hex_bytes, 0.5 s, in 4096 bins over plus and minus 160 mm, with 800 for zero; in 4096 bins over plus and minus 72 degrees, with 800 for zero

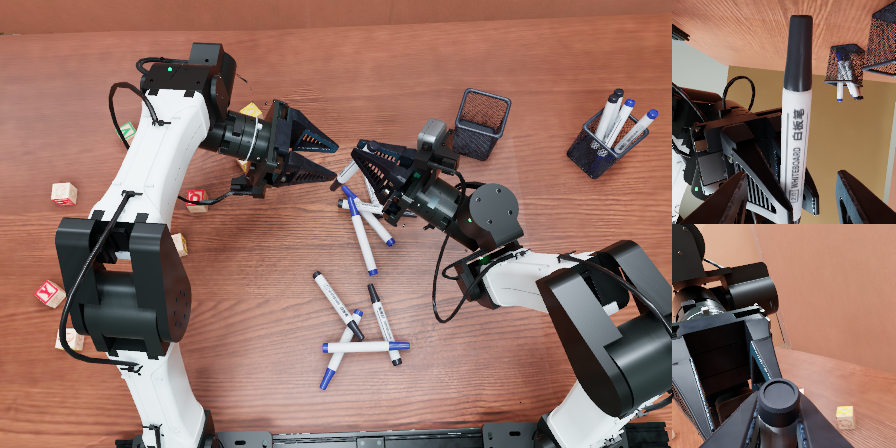R 16 667 347, -83 -15 54, 49 29 82, 14. L -33 680 346, 91 41 -9, 5 11 99, 41. Camera 896, -3 94 35, 100 3 0

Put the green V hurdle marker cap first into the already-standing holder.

B9FAC247A6217C2798EA083D7088C68E4A58A82979
